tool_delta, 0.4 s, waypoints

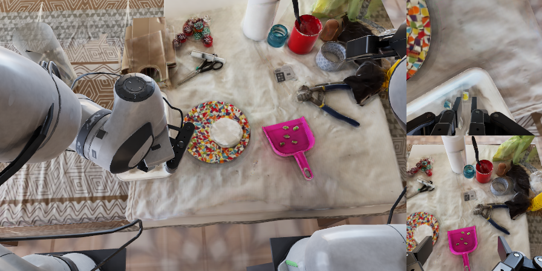R 320 463 373, -5 87 48, 100 1 7, 88. L -108 817 296, 0 100 -2, -38 -2 -92, 17. Camera 863, 2 91 41, 100 -2 0

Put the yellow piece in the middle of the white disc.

L499495526502499504501
